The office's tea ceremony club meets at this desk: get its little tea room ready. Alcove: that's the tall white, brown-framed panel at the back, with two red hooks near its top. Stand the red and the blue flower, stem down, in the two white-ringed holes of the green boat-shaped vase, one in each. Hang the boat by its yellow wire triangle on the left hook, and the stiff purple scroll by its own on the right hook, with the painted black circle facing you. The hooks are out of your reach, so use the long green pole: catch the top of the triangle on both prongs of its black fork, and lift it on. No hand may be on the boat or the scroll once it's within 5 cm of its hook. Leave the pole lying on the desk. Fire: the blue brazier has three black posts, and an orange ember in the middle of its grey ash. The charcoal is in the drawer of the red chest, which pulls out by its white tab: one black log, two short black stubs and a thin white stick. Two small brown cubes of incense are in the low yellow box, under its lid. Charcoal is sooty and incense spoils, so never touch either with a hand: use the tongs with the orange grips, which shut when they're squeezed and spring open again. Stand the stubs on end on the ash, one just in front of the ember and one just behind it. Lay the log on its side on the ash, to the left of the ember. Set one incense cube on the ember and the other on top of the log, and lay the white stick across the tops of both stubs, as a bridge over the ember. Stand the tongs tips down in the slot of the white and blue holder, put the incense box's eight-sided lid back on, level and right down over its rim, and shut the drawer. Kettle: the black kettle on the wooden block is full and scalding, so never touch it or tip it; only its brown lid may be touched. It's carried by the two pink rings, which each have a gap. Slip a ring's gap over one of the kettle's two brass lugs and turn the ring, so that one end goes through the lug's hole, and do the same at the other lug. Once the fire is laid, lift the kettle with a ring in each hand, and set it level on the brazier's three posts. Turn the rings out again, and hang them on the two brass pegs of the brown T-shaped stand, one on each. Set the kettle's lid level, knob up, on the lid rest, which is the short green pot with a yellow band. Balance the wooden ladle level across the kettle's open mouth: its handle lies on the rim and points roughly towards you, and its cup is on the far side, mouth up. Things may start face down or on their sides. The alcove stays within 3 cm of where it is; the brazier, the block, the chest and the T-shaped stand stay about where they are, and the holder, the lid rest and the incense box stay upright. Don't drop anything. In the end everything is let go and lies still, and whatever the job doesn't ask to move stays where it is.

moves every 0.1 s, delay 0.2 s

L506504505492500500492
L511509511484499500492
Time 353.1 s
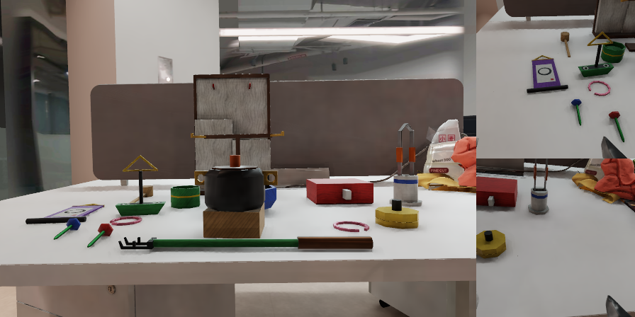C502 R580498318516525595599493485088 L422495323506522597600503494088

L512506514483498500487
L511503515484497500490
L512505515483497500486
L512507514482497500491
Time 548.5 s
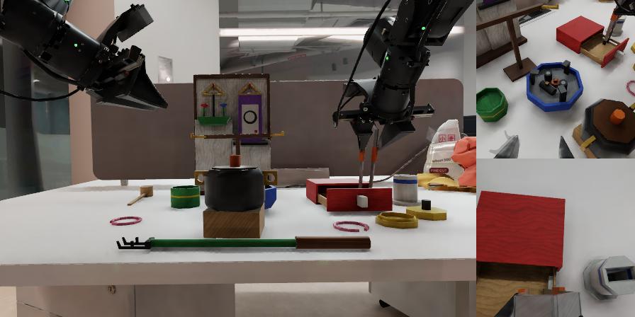C502 R564500394503571571600496501031 L470481363564542564570501429028

hold
R500493500
R500485500
R501486498
R502489497
R502494497
R501496498
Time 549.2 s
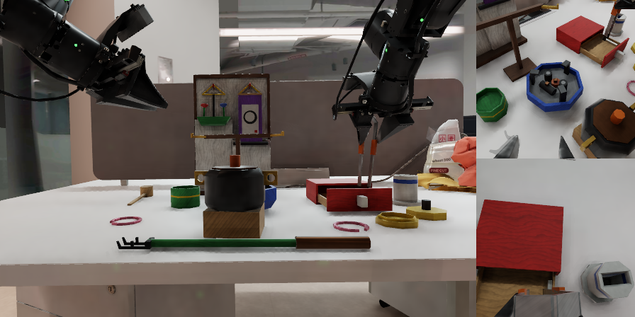C502 R564496395503570571600496500031 L470481363564542564570501429028

R500497498
R500497498
R501498498
R501498498
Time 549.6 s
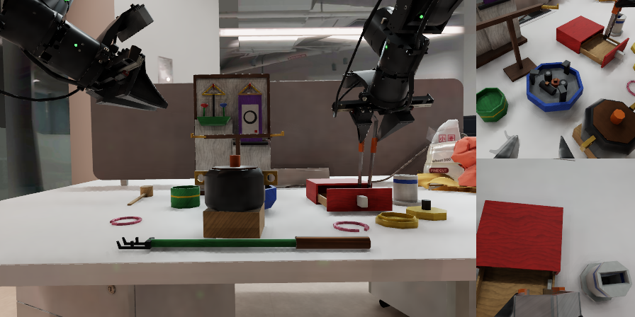C502 R564495395503570571600496500031 L470481363564542564570501429028

R500498498
hold
hold
hold
hold
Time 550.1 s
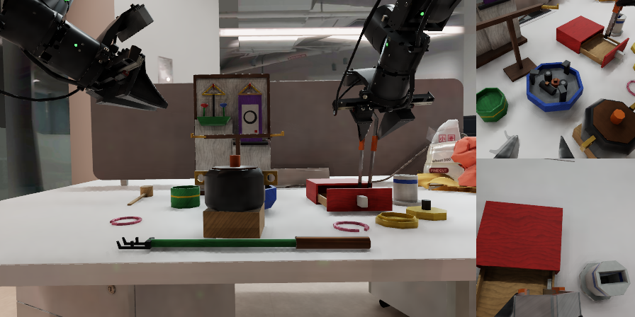C502 R564494395503570571600496500031 L470481363564542564570501429028

R502503499499502498500
R503505499499503496500
R504507499498504495500
R503508499497504495500
R503511499497504495500
R503510500498504496500
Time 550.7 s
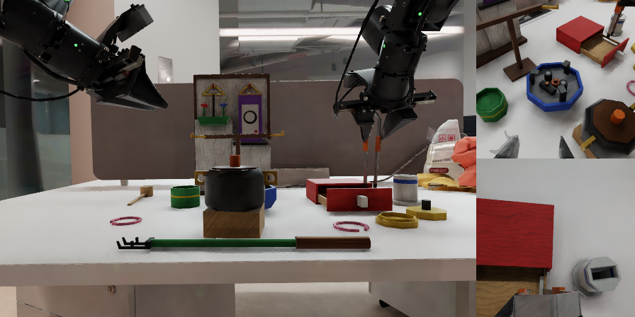C502 R566495394509571570600491497031 L470481363564542564570501429028

R501507501499502498500
R500508501
R500510501
R500510501
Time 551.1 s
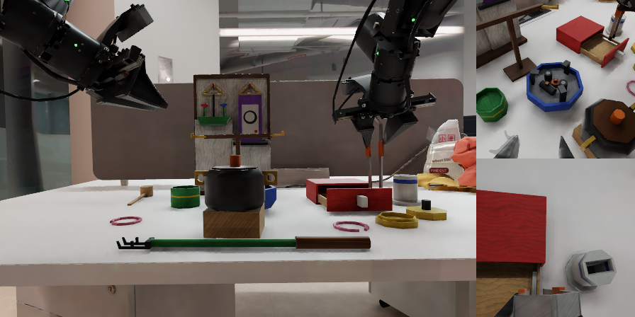C502 R566497394514572568599486494031 L470481363564542564570501429028

R500507501
R500504502
R500503502
R500503502
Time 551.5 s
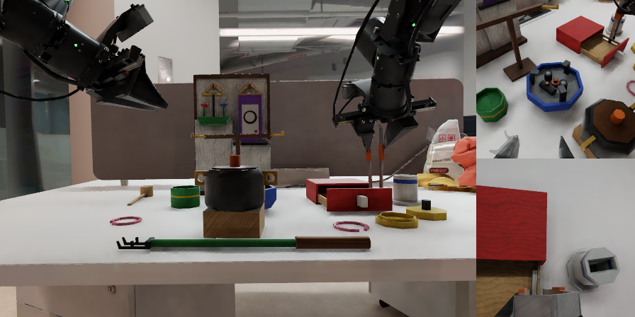C502 R566499393514572568599486494031 L470481363564542564570501429028

R500504501
R500502501
hold
R500501501500501500504
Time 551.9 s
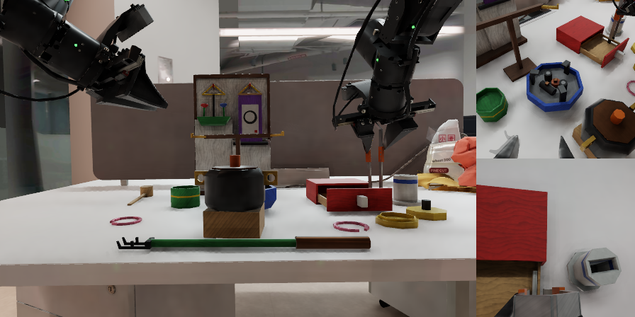C502 R566500394514572568599486494031 L470481363564542564570501429028

hold
R500499501500500500490
hold
R501499500500500499488
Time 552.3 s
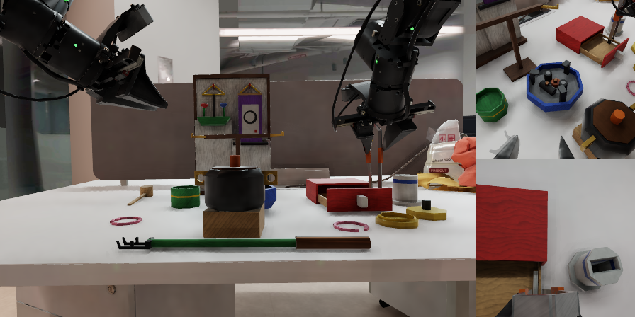C502 R566500394514572568599486494030 L470481363564542564570501429028

R500499500500500499488
R501499500500500499488
hold
hold
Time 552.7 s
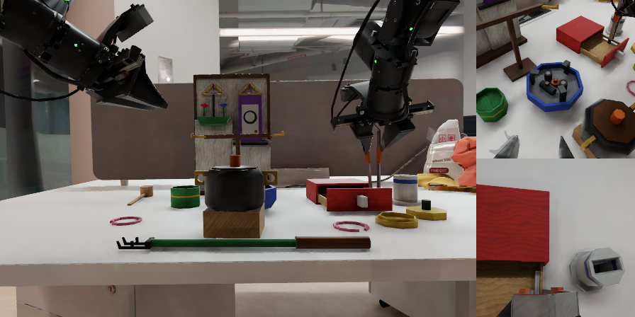C502 R566500394514572567599486494029 L470481363564542564570501429028

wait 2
R501487500
R501474500
R496464500
R491460498
R479468497502498501490
R468478495501497501490
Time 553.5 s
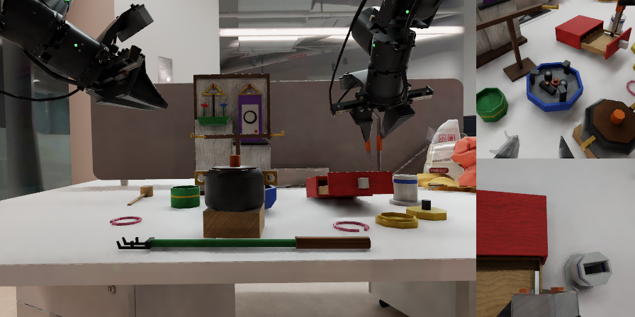C502 R566492394515573567599485494029 L470481363564542564570501429028

R463483495500496502490
R458485497501495503490
R455489499501494504490
R453492499501493504490
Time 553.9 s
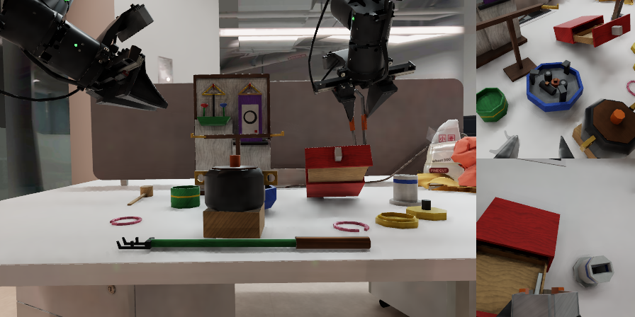C502 R557484393516572567598482495029 L470481363564542564570501429028

R450492499501493505490
R450493499501493505490
R450493498501493506490
R450496498501493506490
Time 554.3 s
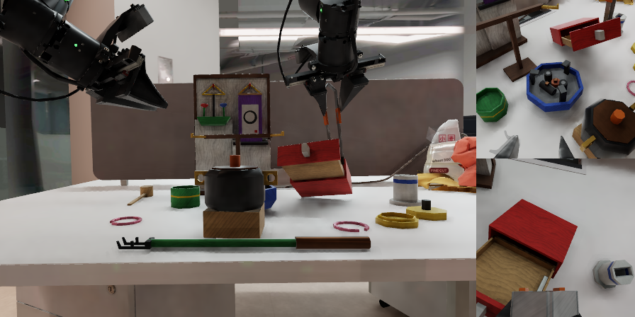C502 R543481392515572568598481500030 L470481363564542564570501429028

R450496498501493506490
R450497498501493505490
R450499497501493505490
R453501497500493505490
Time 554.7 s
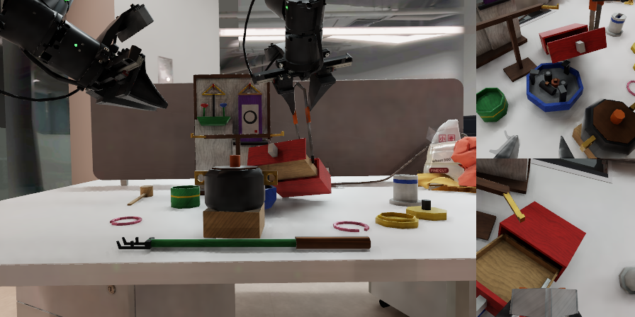C502 R529481392510572568598481505030 L470481363564542564570501429028

R457502497500494505490
R465501497500495505490
R470503497500495505490
R470505496499494506490
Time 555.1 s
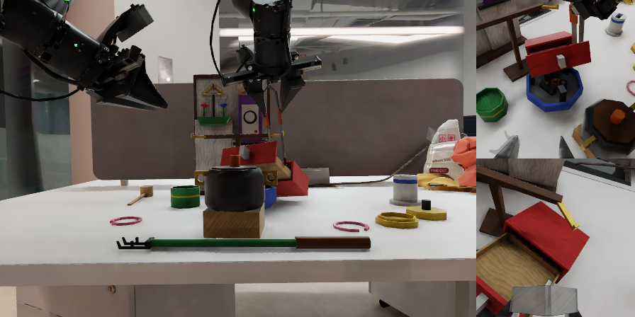C502 R516482392508572569598480509030 L470481363564542564570501429028

R469506496499494507490
R469507496499493507490
R469509495498493507490
R468509495498492508490
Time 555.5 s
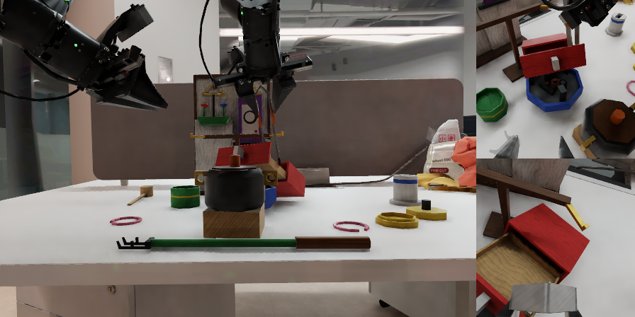C502 R513482392510570570597478508030 L470481363564542564570501429028

R468510494497492508490
R468512493496492508490
R468513492496492508490
R470512491496492508490
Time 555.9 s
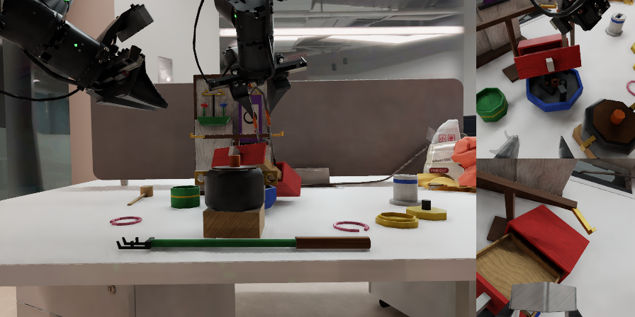C502 R511482393510569572597478508030 L470481363564542564570501429028

R471512491495492508490
R472512491495492508490
R472512491495492509490
R472512491495492509490
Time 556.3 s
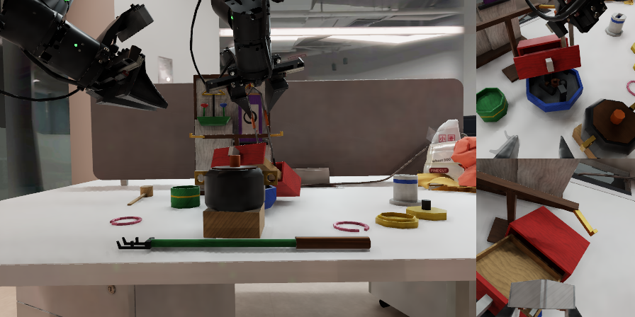C502 R510482393511568572597477507030 L470481363564542564570501429028

R472512491495492509490
R474512491494491508490
R476511491494491508490
R477511491494491507490
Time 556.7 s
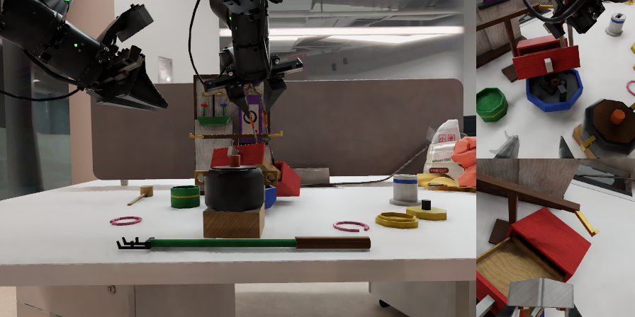C502 R509482393510567573597478507030 L470481363564542564570501429028

R479511491494492507490
R480510491494492507490
R480511491493492507490
R481511491493492506490
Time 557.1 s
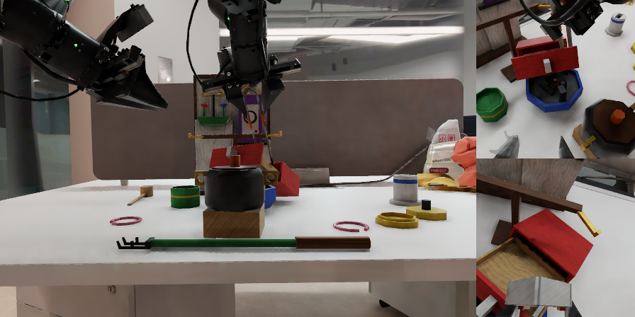C502 R508482393509567574598479507030 L470481363564542564570501429028

R482511491493492506490
R482511491493492506490
R482511490493492506490
R482510491493492506490
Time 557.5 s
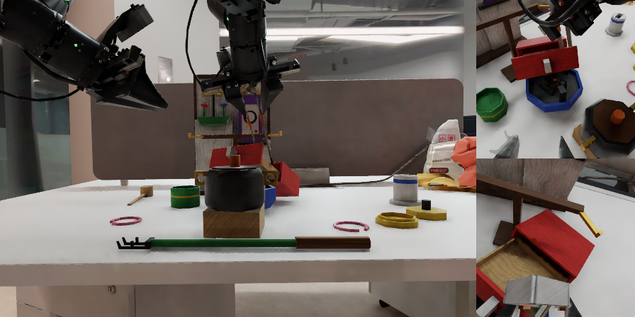C502 R508482393509567574598479507030 L470481363564542564570501429028

R482510491493492506490
R483510491493492506490
R483511491494492506490
R483510491494492506490
R483510491494492505490
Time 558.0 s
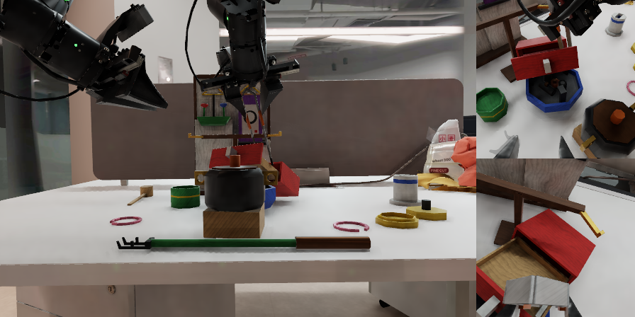C502 R508482393509567574598480507030 L470481363564542564570501429028

R483510491493492505490
R483510491493492505490
R484510491493492505490
R484510491494493505490
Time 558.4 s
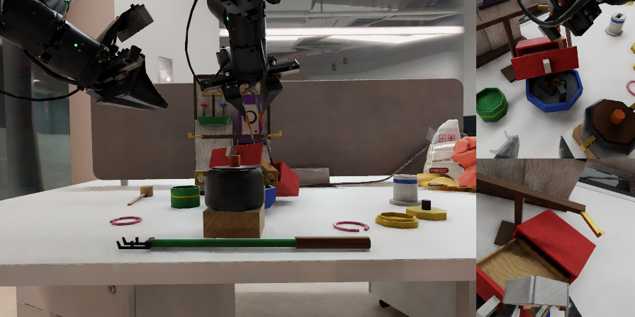C502 R508482393508567574598480507030 L470481363564542564570501429028

R484510491494493505490
R484510491494493505490
R485510492494493505490
R485510492494493505490
R485510491494493505490
R485510492494493505490
R485510492494493505490
R485510492494493505490
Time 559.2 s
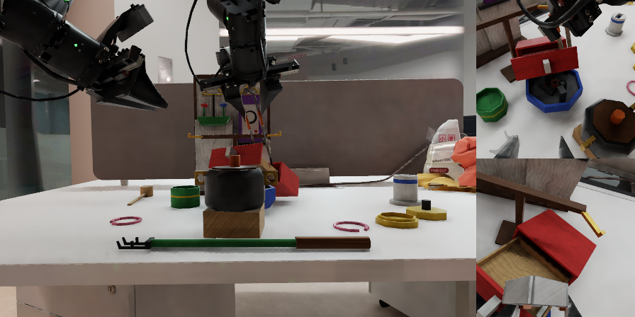C502 R507482393508567574598480508030 L470481363564542564570501429028

R485510492494493505490
R485510492494493505490
R487508493494494504490
R489507494495495504490
R491506495496496503490
R493504496497496503490
R495503497497497502490
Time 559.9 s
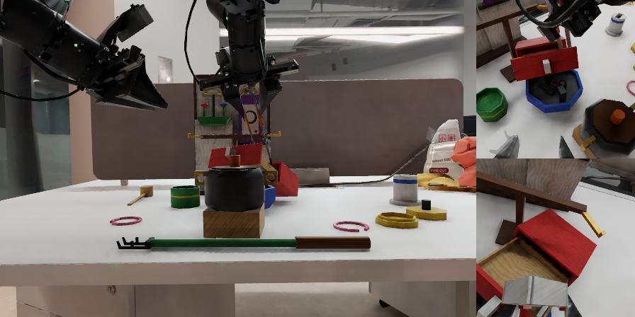C502 R507482393508567573598480508030 L470481363564542564570501429028

R497502498498498502490
R499501499499499501490
R501500500
R502498500500500500490
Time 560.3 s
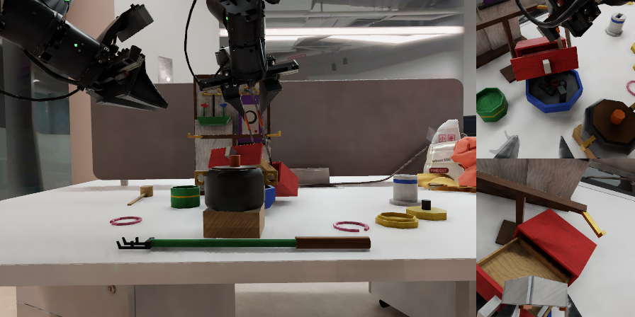C502 R507482393508567573598480508030 L470481363564542564570501429028

R504497502501501499490
R505497502
R505497501
R504497502
R505497502
R505497502
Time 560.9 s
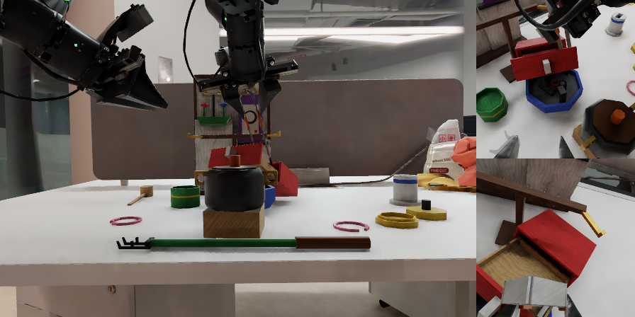C502 R507482393508567574598480507030 L470481363564542564570501429028

R505497502
R505497502
R504497502
R504498501
R504498501
R504498501
R504498501
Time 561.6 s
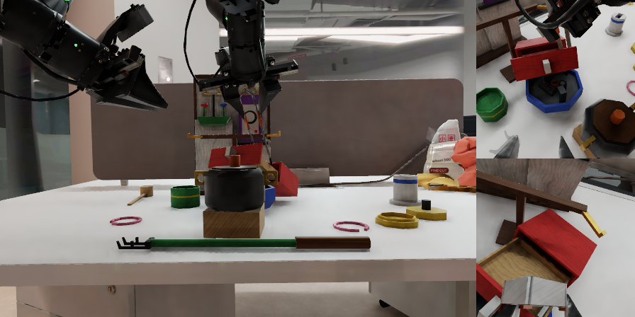C502 R507482393508567574598480508030 L470481363564542564570501429028

R504498501
R504498501
R504498501
R503498501
R503498501
R503498501
R503498501
R503498501
R502498501
R502498501
R501499500
R501499500
hold
R500499501500500500508
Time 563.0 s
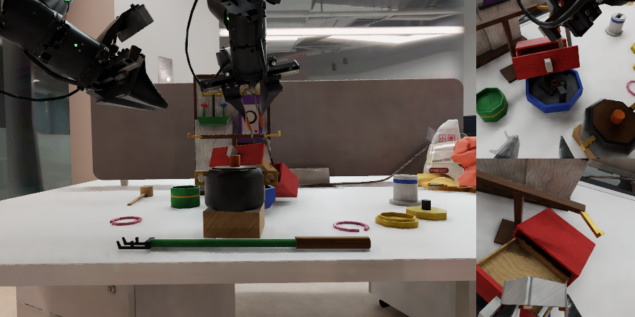C502 R508483393508568573598480508030 L470481363564542564570501429028

hold
hold
R502501501
R502501501
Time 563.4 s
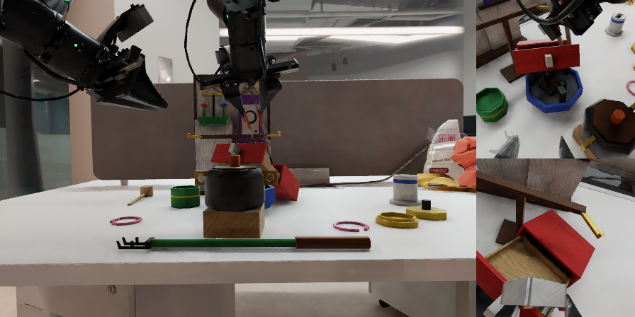C502 R507482393507568573598480508030 L470481363564542564570501429028

R502501501
R501501501
hold
hold
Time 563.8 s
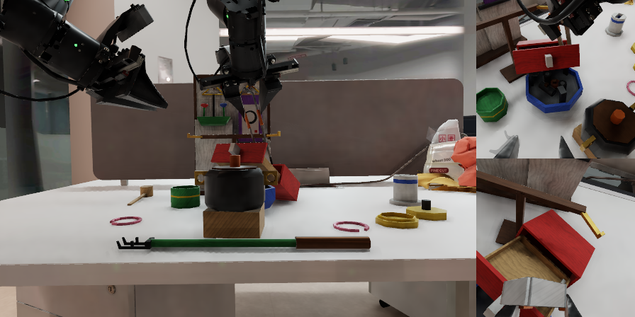C502 R507482393507568573598480508030 L470481363564542564570501429028

hold
R501499501
R500497501
R500496500
R500495500
R500495500
R499496500
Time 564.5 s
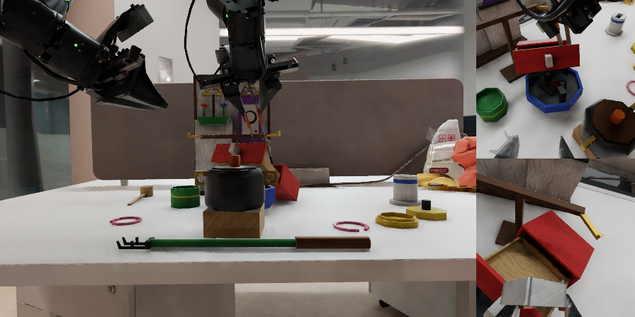C502 R507481393508568573598480508030 L470481363564542564570501429028

R499496499
R499496499
R500497499
R500498499
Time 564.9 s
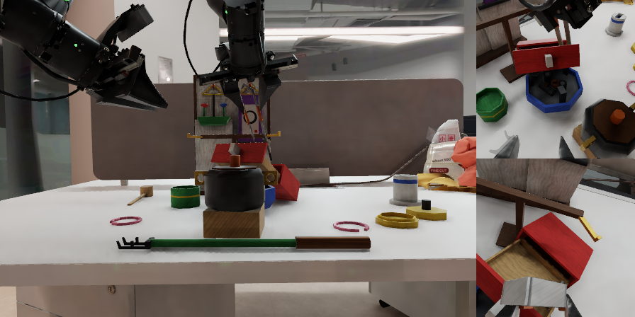C502 R507480394508568573598480508030 L470481363564542564570501429028

hold
hold
hold
hold
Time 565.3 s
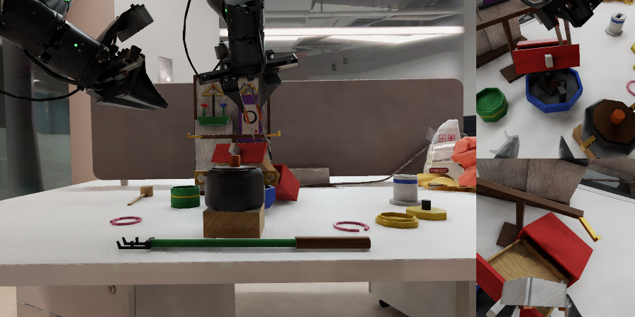C502 R507479393508568573598480508030 L470481363564542564570501429028

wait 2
R499493501501500500490
R497487501
R503486501500500500488
R510490500499500500490
R523498502499499501491
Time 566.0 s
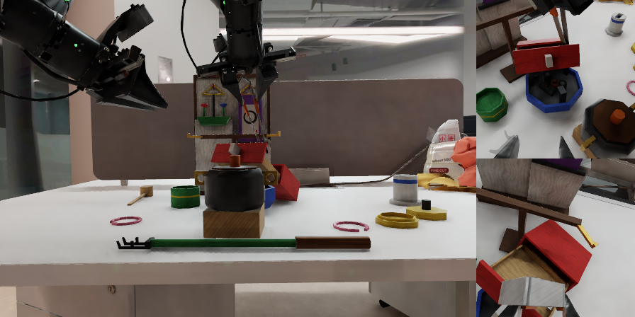C502 R506475394507567574598481508027 L470481363564542564570501429028

R534502503499498503491
R525496505502498504491
R522494507503498505490
R524499504502497505490
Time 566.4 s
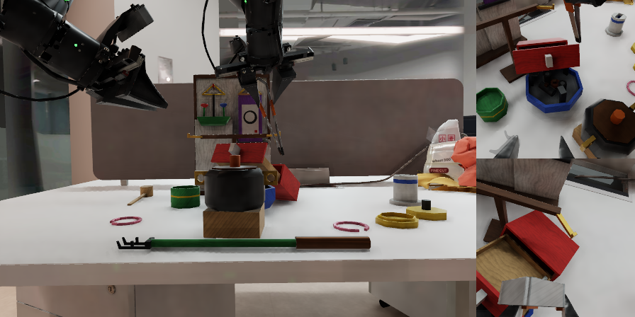C502 R516477394507569572598482508026 L470481363564542564570501429028

R528500504502497504490
R533497507503498504490
R533497507502497504490
R528498505502497504490
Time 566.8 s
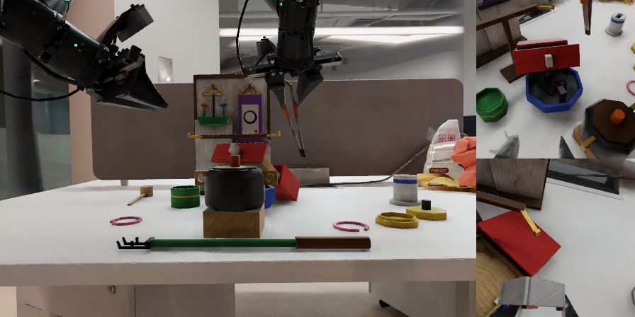C502 R527478395504569573599486508026 L470481363564542564570501429028

R529499505502497504490
R532500505502497505490
R529499504502497504490
R531499505502497504490
